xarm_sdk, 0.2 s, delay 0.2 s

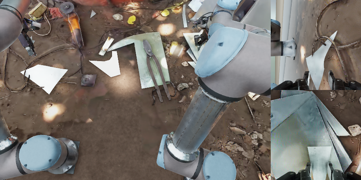R 609 -331 40, 0 0 -100, -5 100 0, 35. L 464 541 74, -75 -45 -49, 42 25 -87, 41. Camera -20 -18 897, 38 3 -93, 9 -100 1
right.set_servo_cartesian([608.6, -330.9, 39.9, -179.9, -0.1, -177.0])
right.set_gripper_position(343)
left.set_servo_cartesian([464.5, 540.6, 73.7, -119.2, -0.2, 120.9])
left.set_gripper_position(395)

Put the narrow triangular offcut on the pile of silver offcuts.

right.set_servo_cartesian([609.4, -334.4, 29.6, -179.9, -0.2, -177.0])
right.set_gripper_position(251)
left.set_servo_cartesian([465.0, 541.8, 65.1, -118.0, -0.2, 119.4])
left.set_gripper_position(387)
